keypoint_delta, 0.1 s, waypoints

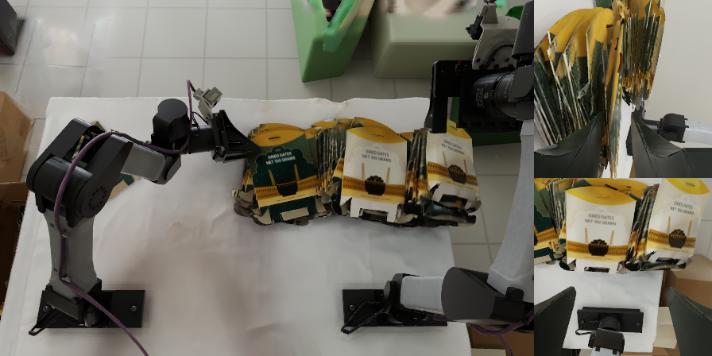R 312 573 307, -3 87 49, 100 1 4, 87. L -17 832 371, 95 21 23, 24 -97 -10, 25. Camera 898, 2 94 34, 100 -2 0

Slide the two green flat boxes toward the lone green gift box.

R500500500 L505500499501498505498506505
